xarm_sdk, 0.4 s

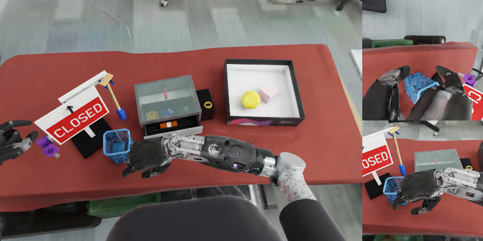R 280 95 138, -5 59 -80, 1 81 59, 46, tips 19 5 142, 22 74 146, 4 36 88, -12 31 84, -31 31 83. L 407 326 241, 52 -85 -1, 85 52 -8, 27, tips 14 19 140, 13 70 146, 15 37 84, 30 31 80, 47 27 75. Camera 98 -6 766, 46 -7 -89, -16 -99 -1
right.set_servo_cartesian([279.6, 94.6, 138.5, 143.6, -2.4, -178.8])
right.set_gripper_position(384)
right.move_thumb(19.4, 4.8, 141.8)
right.move_index(22.0, 74.4, 146.3)
right.move_middle(4.3, 36.2, 87.6)
right.move_ring(-12.2, 30.8, 84.1)
right.move_little(-30.7, 30.5, 82.9)
left.set_servo_cartesian([407.4, 325.5, 240.9, -95.5, 85.3, -153.9])
left.set_gripper_position(226)
left.move_thumb(13.8, 18.6, 140.2)
left.move_index(12.7, 69.8, 145.8)
left.move_middle(14.5, 37.0, 84.0)
left.move_ring(29.7, 30.7, 80.0)
left.move_little(46.7, 27.0, 75.1)

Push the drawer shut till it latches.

right.set_servo_cartesian([349.8, -12.1, 47.2, 161.6, 12.3, -186.5])
right.set_gripper_position(445)
right.move_thumb(19.4, 5.2, 141.8)
right.move_index(22.0, 74.1, 146.3)
left.set_servo_cartesian([407.7, 325.9, 241.0, -94.3, 85.4, -152.7])
left.set_gripper_position(281)
left.move_thumb(13.8, 18.7, 140.2)
left.move_index(12.7, 69.7, 145.8)
